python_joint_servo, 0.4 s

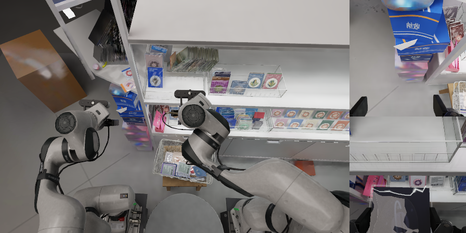R joints 23 -26 25 -130 -14 128 54, 384 13 592, 53 3 -85, 1 -100 -2, 79. L joints 8 -63 4 -163 -2 128 11, 350 405 535, 48 1 -88, -1 -100 -1, 89. Camera -84 42 1379, 49 3 -87, 5 -100 -1
right.servo_j([0.403, -0.457, 0.437, -2.264, -0.248, 2.235, 0.938])
right.gripper.move(0.079)
left.servo_j([0.141, -1.106, 0.063, -2.852, -0.030, 2.239, 0.200])
left.gripper.move(0.089)

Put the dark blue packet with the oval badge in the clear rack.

right.servo_j([0.351, -0.329, 0.454, -1.995, -0.283, 2.069, 0.890])
right.gripper.move(0.060)
